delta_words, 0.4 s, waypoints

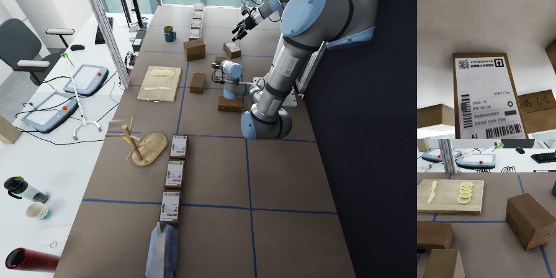R 165 758 1335, -72 69 3, 5 0 100, 88. L 97 874 1202, -18 49 85, -98 -11 -15, 87. Camera 1003, 1 82 57, 100 -1 0

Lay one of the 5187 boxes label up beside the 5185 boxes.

R close 1 L right 1 down 14 away 25 cw 11 tipright 7 open 1
